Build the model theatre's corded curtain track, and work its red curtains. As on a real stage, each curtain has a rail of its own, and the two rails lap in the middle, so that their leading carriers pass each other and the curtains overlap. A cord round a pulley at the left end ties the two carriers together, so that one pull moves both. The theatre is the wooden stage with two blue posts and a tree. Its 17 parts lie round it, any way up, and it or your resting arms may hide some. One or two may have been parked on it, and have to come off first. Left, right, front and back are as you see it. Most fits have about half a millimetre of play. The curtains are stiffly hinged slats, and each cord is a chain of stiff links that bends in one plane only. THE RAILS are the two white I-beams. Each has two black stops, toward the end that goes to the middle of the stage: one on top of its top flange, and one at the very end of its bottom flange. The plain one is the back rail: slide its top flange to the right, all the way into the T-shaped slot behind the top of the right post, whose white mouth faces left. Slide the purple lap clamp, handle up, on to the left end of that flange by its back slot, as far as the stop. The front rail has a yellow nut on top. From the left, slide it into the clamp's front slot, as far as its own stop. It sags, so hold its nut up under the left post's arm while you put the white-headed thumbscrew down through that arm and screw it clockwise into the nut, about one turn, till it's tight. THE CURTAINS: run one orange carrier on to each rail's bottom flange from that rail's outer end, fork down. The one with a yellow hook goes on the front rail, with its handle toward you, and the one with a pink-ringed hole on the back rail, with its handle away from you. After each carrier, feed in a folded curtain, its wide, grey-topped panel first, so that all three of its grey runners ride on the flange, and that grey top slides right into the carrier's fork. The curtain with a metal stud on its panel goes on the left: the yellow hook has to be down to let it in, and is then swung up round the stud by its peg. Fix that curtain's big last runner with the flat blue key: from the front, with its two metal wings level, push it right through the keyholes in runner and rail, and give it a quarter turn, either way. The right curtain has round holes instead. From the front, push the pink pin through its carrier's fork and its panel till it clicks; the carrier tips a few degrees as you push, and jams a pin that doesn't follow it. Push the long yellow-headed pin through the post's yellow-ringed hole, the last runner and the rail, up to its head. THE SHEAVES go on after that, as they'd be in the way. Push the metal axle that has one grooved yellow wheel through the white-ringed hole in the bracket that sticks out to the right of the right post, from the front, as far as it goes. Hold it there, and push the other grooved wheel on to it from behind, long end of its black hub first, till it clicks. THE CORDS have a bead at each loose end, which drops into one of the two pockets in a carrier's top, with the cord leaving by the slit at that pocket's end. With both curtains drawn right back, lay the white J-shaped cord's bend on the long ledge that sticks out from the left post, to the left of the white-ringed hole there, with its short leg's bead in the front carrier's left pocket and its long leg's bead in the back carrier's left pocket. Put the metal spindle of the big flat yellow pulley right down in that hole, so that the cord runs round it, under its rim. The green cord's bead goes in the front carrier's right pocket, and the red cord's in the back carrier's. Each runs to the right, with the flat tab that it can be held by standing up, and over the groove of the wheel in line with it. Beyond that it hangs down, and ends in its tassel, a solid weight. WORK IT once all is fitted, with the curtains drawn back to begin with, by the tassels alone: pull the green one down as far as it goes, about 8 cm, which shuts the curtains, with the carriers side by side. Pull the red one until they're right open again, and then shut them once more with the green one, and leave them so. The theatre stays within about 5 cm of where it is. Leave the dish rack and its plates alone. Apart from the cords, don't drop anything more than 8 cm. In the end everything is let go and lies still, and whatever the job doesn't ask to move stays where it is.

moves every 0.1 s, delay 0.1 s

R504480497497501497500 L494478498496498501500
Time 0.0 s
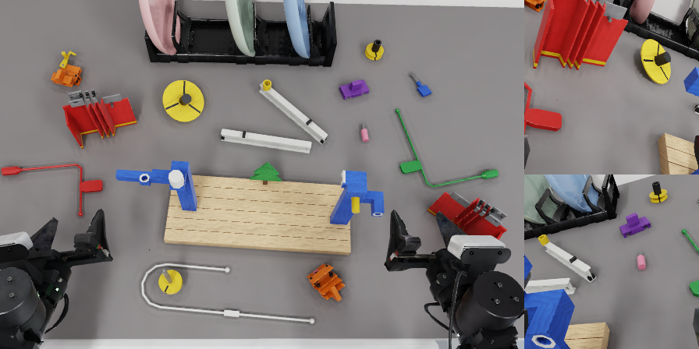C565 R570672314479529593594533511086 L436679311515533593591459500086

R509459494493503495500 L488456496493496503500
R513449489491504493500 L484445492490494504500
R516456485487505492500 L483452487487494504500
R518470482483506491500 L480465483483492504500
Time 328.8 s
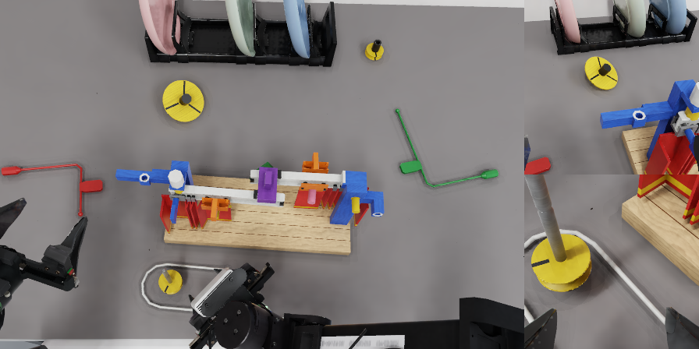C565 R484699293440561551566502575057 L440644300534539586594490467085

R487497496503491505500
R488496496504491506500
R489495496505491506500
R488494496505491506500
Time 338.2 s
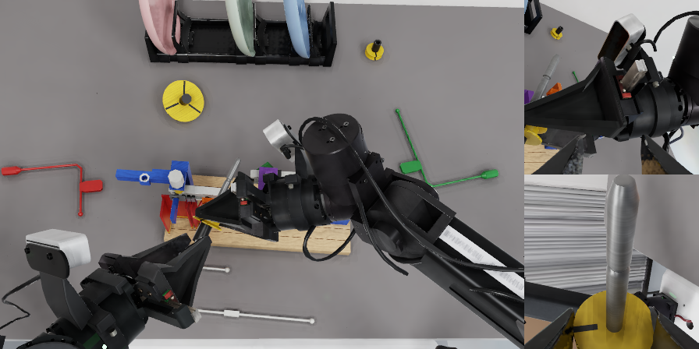C565 R490639301409541499540591508039 L488615282562530573568433469028

R505477495495496508490
R505481495496496506490
R506481495496496506490
R507480494497496506490
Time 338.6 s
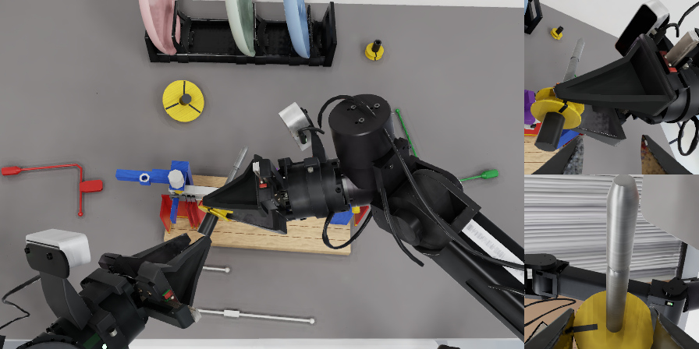C565 R492630300405531493531595504039 L488615282562530573568433469028

R505483494497496505490
R504486495498496504490
R504489496498497504490
R504491496498497503490
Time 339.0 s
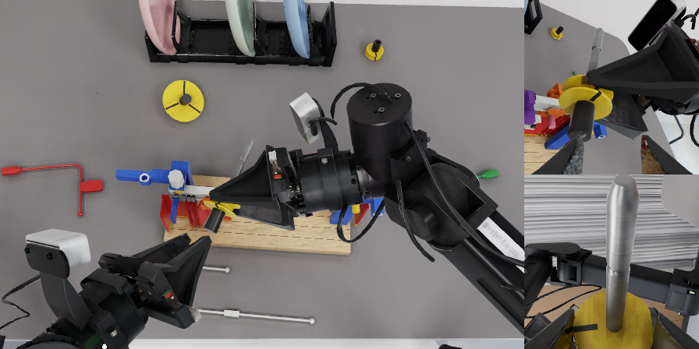C565 R494625299404525490525597502039 L488615282562530573568434469028

R503490497498497503490
R503491497499497503490
R503491496498497503490
R502493497499498502490
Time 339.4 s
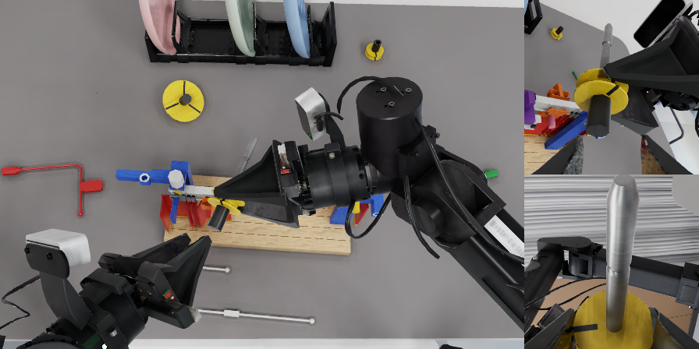C565 R495622299403522487522597500039 L488615282562530573568434469028

R501495497
R501497497
R501498498
R500498498
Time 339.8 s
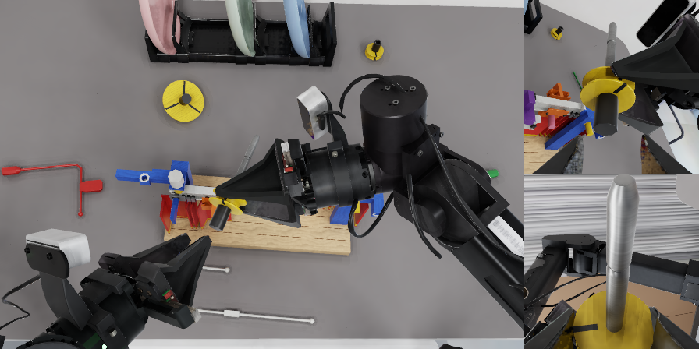C565 R495621298403521487521598500039 L488615282562530573568434469028

R500498498
R500499498
hold
hold
hold
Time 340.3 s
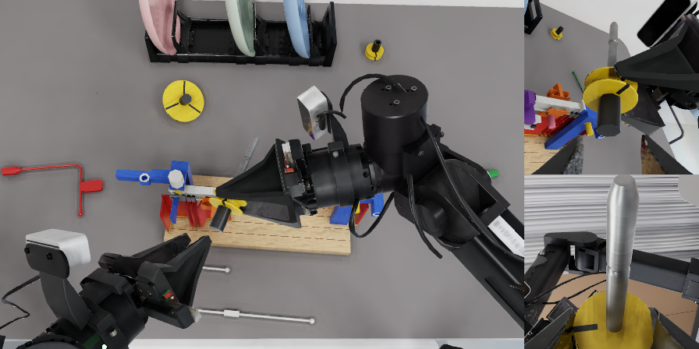C565 R495621298403521486521598500039 L488615282562530573568434469028

hold
L505502506500502500500
L508504512500504500500
L511503511499506499500
L510501505500506499500
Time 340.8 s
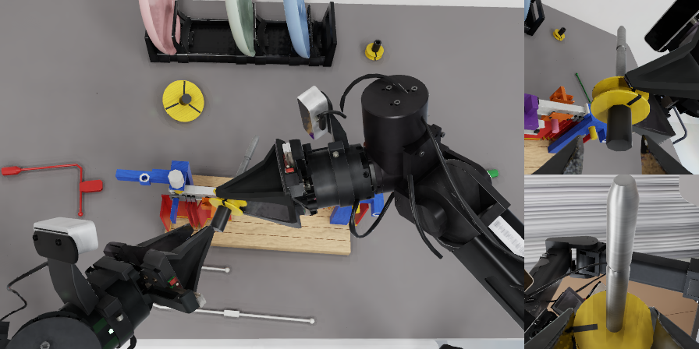C565 R495620298403520486521598501039 L489616286562530572568434469028

L509501503500504499500
L508501504
L508500504
L508501504
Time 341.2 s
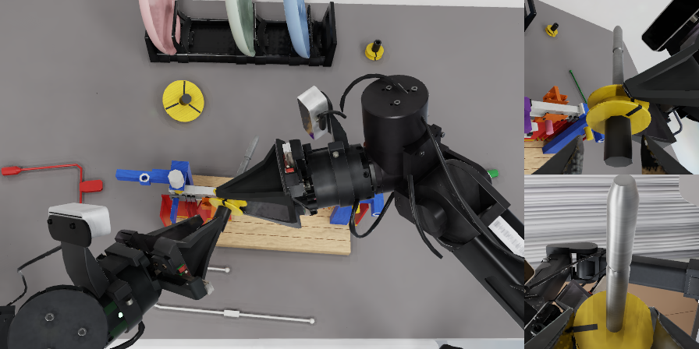C565 R495620298403520486521598501039 L491617289565530570567434467028

L508501504
L508501504
L507500502
L505500500
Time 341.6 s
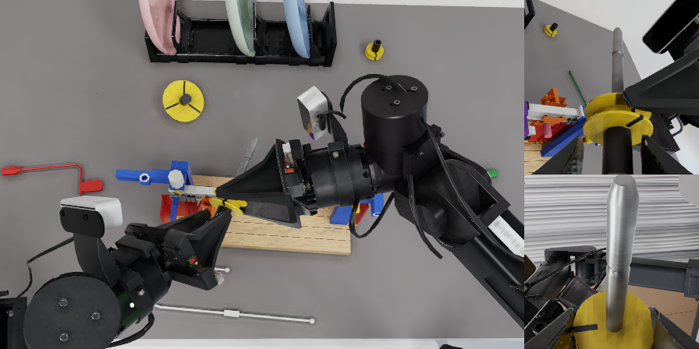C565 R495620298403520486521598501039 L493618291565530570567434467028

L503499499
L502499499
L502499499
L502499499
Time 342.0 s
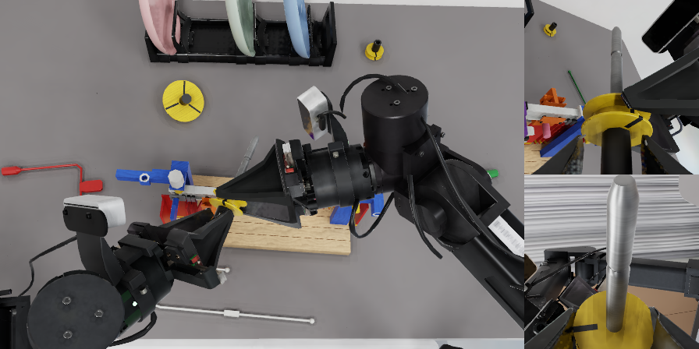C565 R495620298403520486521598500039 L493618291565530570567434466028

L502499499
hold
hold
L501500500500501500472
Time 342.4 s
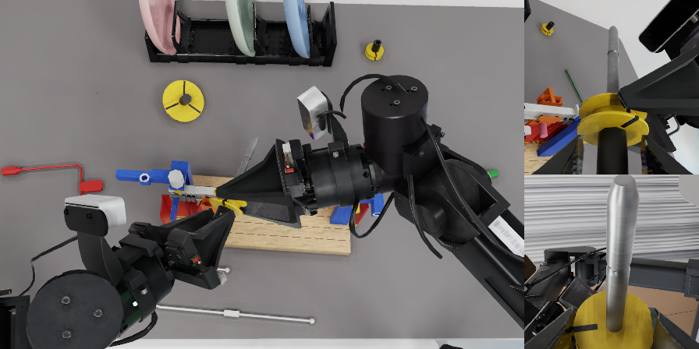C565 R495620298403520486521598500039 L493618291566530569566433466028

L500500500500501500472
L500500500500500500486
L500500500500500500486
L500500500500500500486
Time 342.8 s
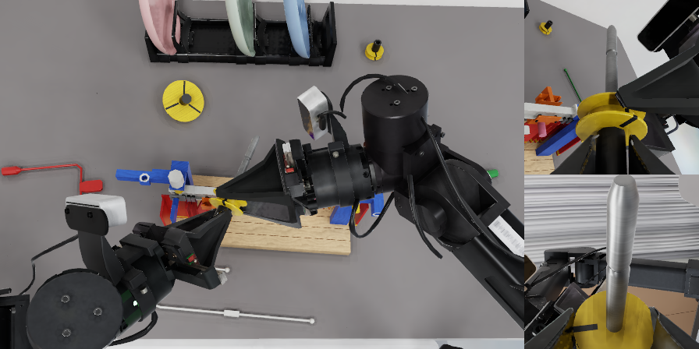C565 R495621298403520486521598500039 L494618290566530569566433466015

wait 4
R500500500500500500514
R500500500500500500512
R500500500500500500510
hold
hold
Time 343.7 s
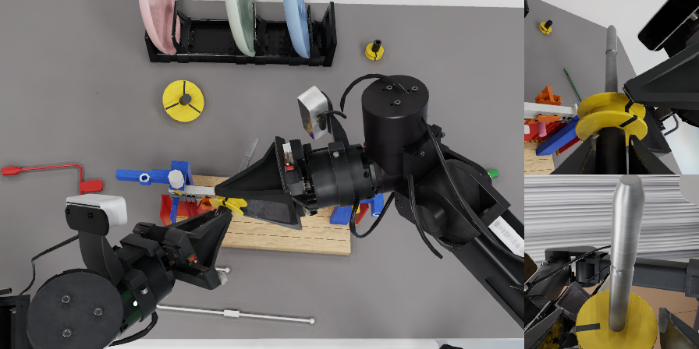C565 R495620298403520486520598501049 L494618290566530569566433466015

hold
R508498501
R515497502
R513497501
R511496499
R511496500
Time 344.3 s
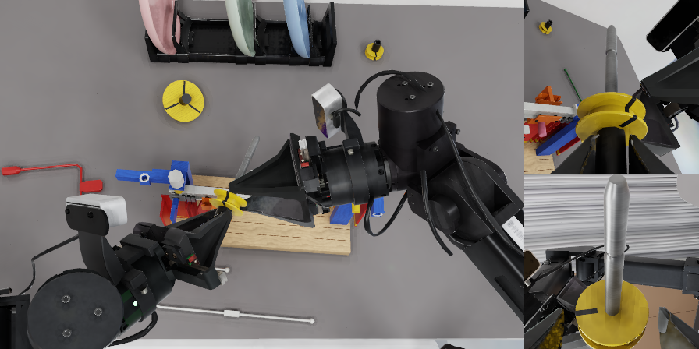C565 R499620299403521486521598500049 L494618290566530569566433466015

R511495500
R509496500
R508497500
R508497500
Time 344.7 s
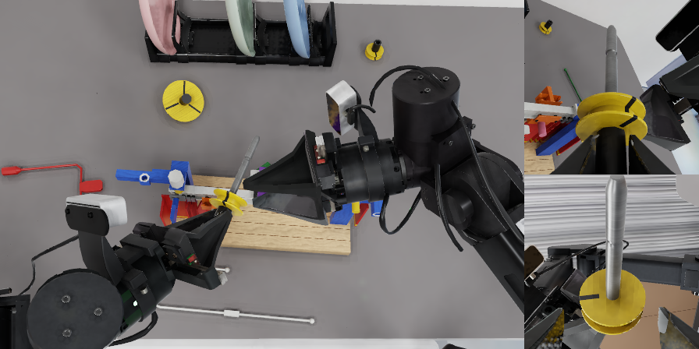C565 R503619299403520486521598500049 L494618290566530569566433466015

R508496499
R508496499
R505497499
R502498499
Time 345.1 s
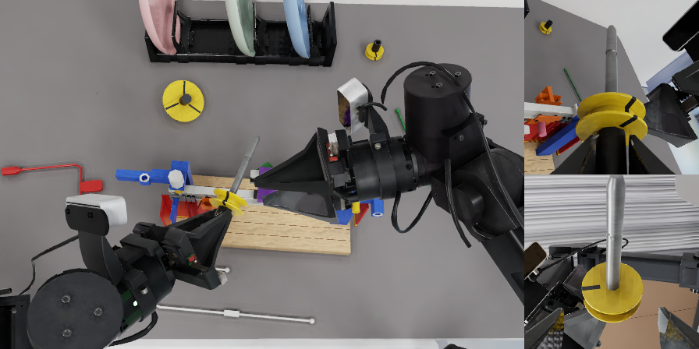C565 R505618299403520486521598500049 L494618290566530569566433466015

R501498499
R501498499
hold
hold
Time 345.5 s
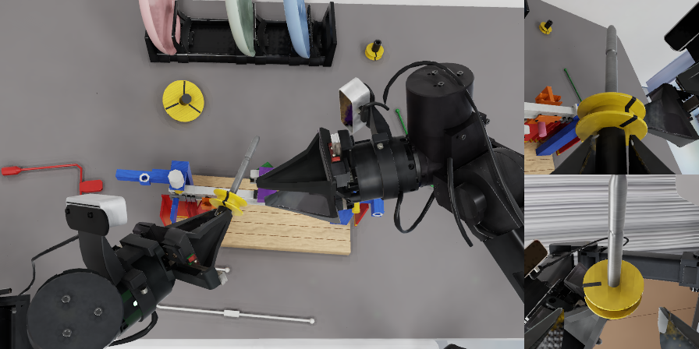C565 R506618299403520486521598500049 L494618290566530569566433466015

hold
R506502502505503499500 L511509496501501505490
R513504505510506498500 L523518492502503511490
R515506506511508498500 L527521491502503513490
R515510507511508497506 L525520491503503513490
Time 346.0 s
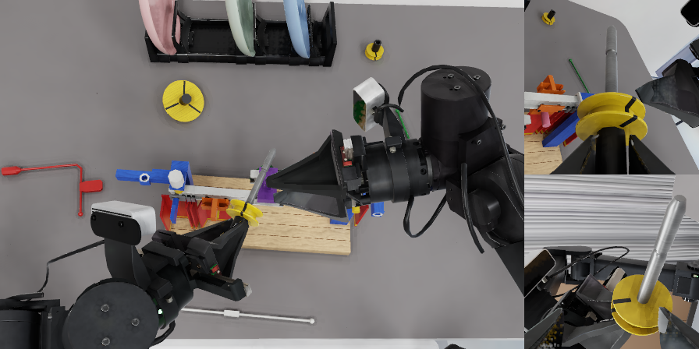C565 R509617300403521492521598507049 L500623288565535567571440463015

R516510508511509496506 L524520490503503512490
R515509507511508496500 L522518490503503511490
R516510506511508496500 L521520488504503512490
R517512507511508495500 L522521486505503512490
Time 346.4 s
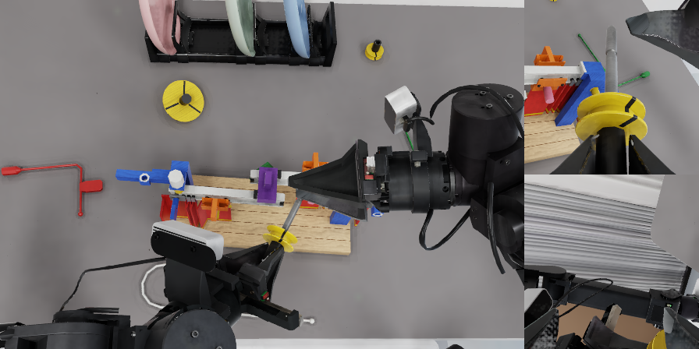C565 R515619302403525505525595519055 L509631284562544565578453458015

R516511506510508495500 L520520487505503512490
R516511505511508495507 L518520486505503511490
R517512506511508494507 L518521485506504512490
R516510506510508495500 L517520485506504511490
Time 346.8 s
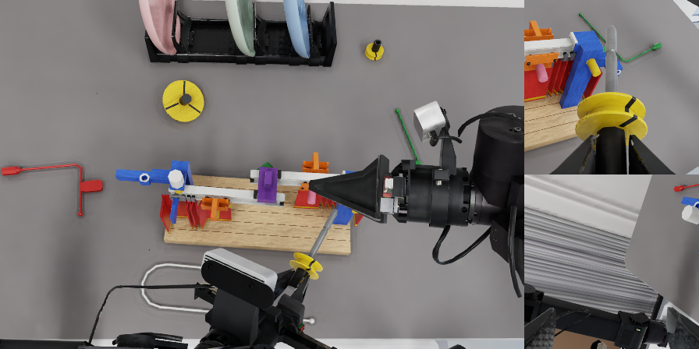C565 R522622303406528518532590530059 L518640278558550564581468451015

R517511505510508494500 L516521485507503511490
R518512505511508493500 L516521483507503511490
R516511504510507493500 L514521484507503511490
R517512504510507493506 L513521484507504511490
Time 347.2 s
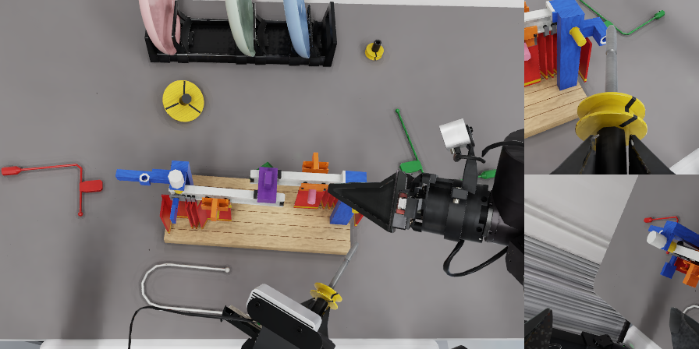C565 R528624304410531531542582539061 L525650271554554564582484444015

R519513504510508492506 L513522483508504511490
R517512503509508493500 L511520483507504510490
R517513503509508492500 L510522482508504510490
R518513503510508491500 L510523482509504510490
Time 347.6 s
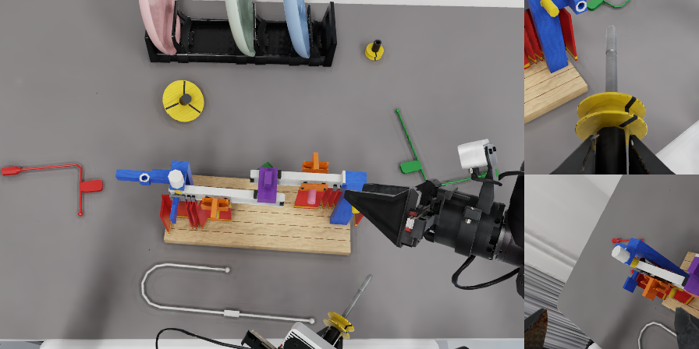C565 R535627305416534543552573544066 L530659264551557565579500438015

R517512503509507492500 L509522482509504509490
R520514502509508490507 L513522488507500506490
R523516502510510488507 L518523492506495503490
R517512501507507491500 L512517497504495501490
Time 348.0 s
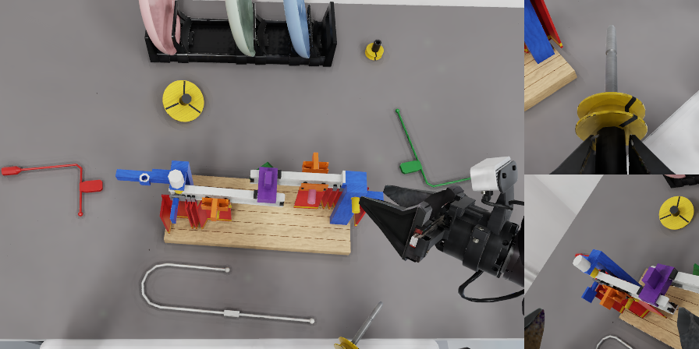C565 R542631305425536555564561547071 L535669257547556568575514436015

R518513501507507491500 L511511505502492497490
R522516501509509488500 L516505512500488492490
R526518500510510485507 L517506519498485490490
R527519499510510485507 L514503523496484488490
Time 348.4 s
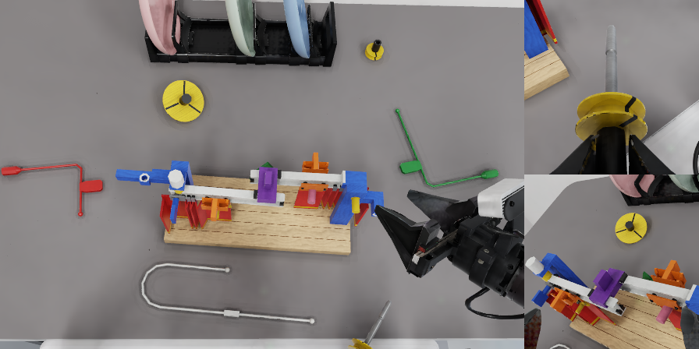C565 R549635305436538567576546547074 L541674258543555572582511443015

R526520498509510484507 L512500525496483487490
R526520498508511484500 L511500525497483487490
R527520498508511483505 L510502526497484487490
R528520497507511483500 L509502526497484487490
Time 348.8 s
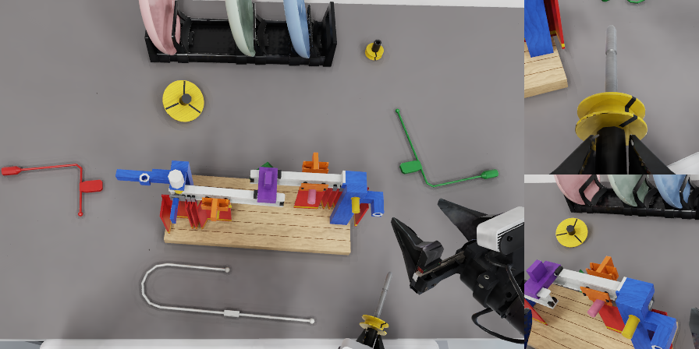C565 R559641303453540579588524540083 L547674267536553576592493461015

R518513498504507489500 L508502525498485488490
R508507500501503495500 L507502522499486489490
R502504501 L504503519499489492490
R501503501 L503502518500490493490
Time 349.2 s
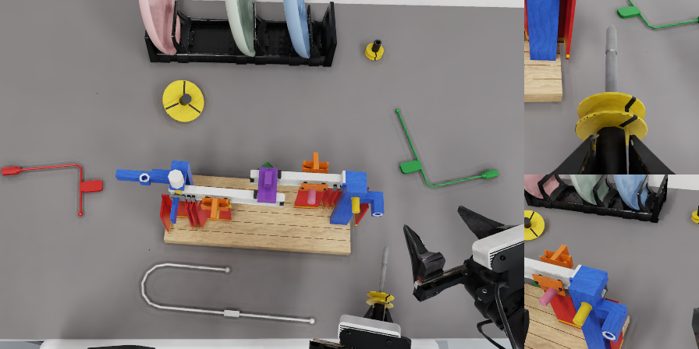C565 R564644303464541584593510535085 L551675276531552580595477478015

R501503501 L502502517500491494490
R501503501 L501502515500493495490
R501501500 L500502512501494497490
L501501510501496497490
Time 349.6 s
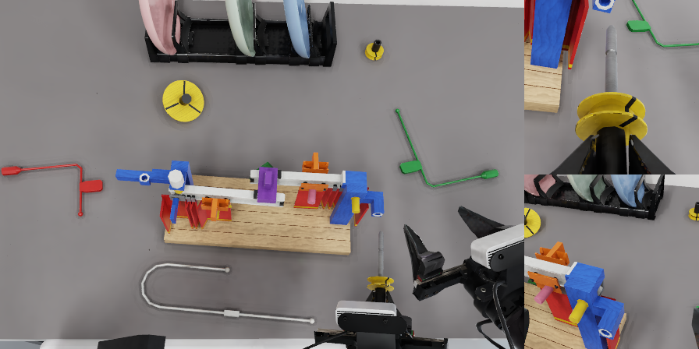C565 R565645303465541584593510534085 L552675282528551581594469488015

L500502509501497498490
L500502509501497499490
L500502509501497499490
L500502508501497499490
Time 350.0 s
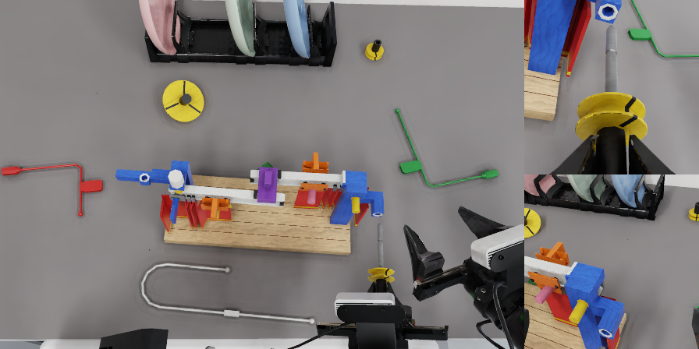C565 R565645303465541584593510534085 L553675285527551582593465491015

L500502506
L500502503
hold
hold
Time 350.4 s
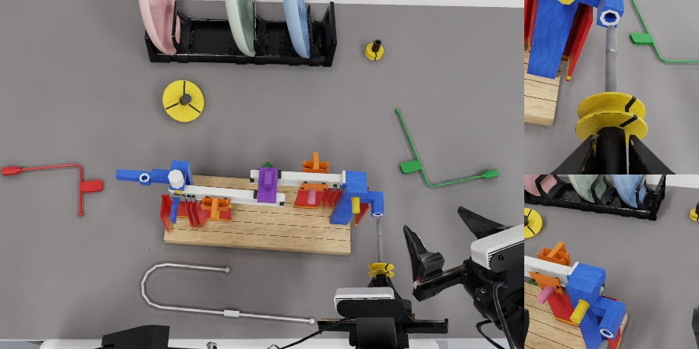C565 R565645303465541584593510535085 L553676286526551582593464492015

hold
hold
hold
hold
hold
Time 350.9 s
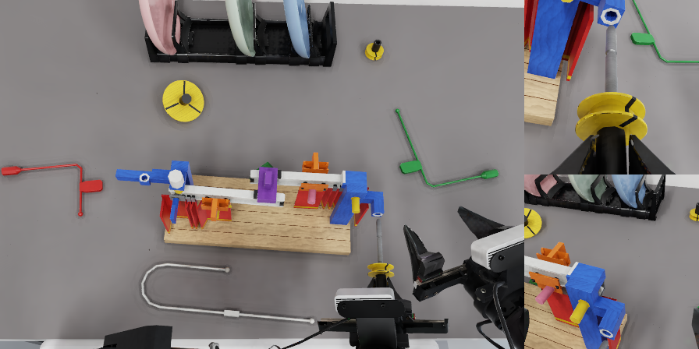C565 R565645303465541584593510534085 L553676287525550583593464493015

hold
hold
hold
L500499501501500500490
L500498503502499501490
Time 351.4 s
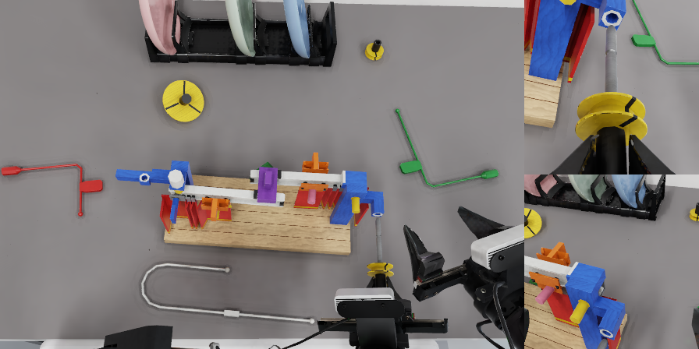C565 R565645303465541584593510534085 L553676287525550583593465493015

L500499503
hold
hold
hold
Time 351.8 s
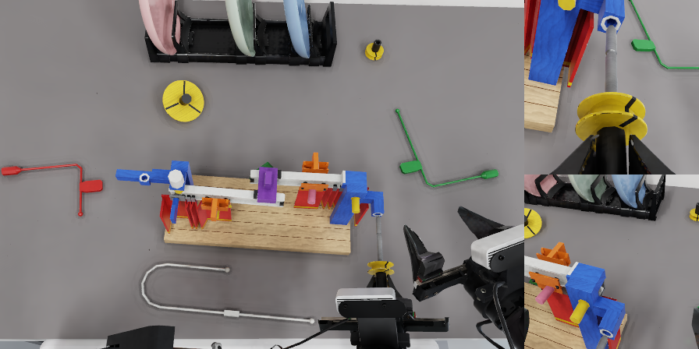C565 R565645303465541584593510534085 L553676287524549584594465493015

hold
L500500502
L500499503
L500499505
L501499505
L501499505
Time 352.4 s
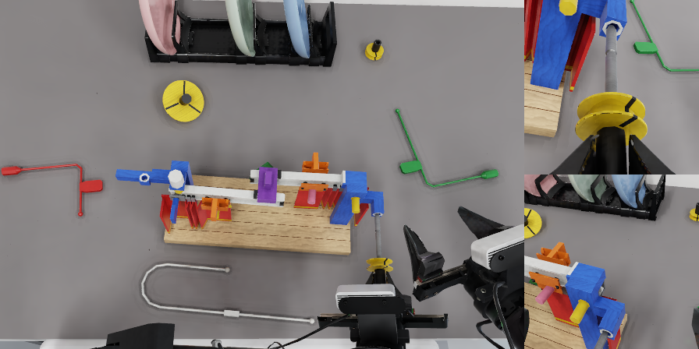C565 R565645303465541584593510534085 L553676289524548584594466493015

L501500505
L501499508
L501499510
L501499510
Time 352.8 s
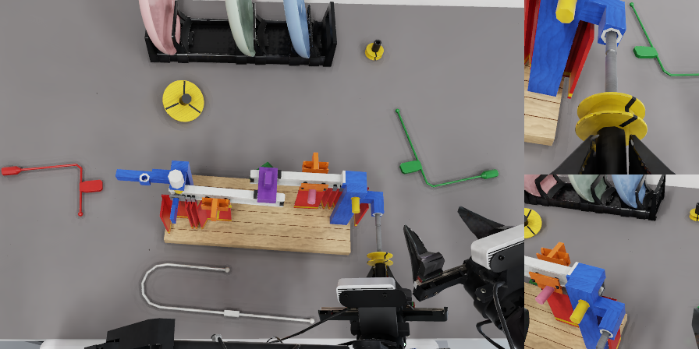C565 R565645303465541584593510534085 L553676291523548585594466493015

L501499508
L500499506
L500499505500500499490
L500499505
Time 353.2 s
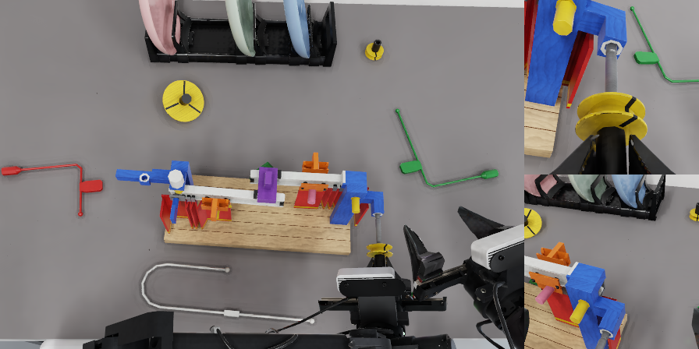C565 R565645303465541584593510534085 L553676294523548585594466493015

L500498506
L500498507
L500498504
L500498502
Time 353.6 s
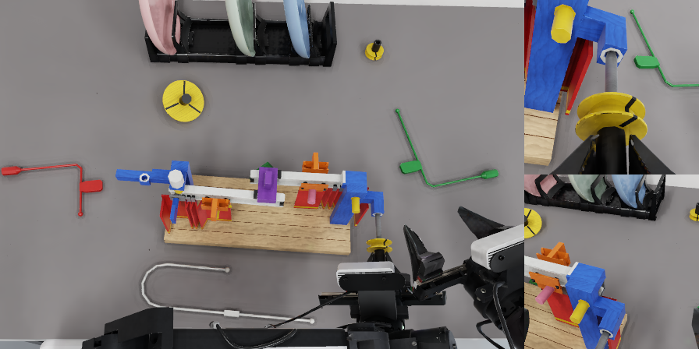C565 R565645303465541584593510534085 L554676296523548585594466493015

hold
hold
hold
hold
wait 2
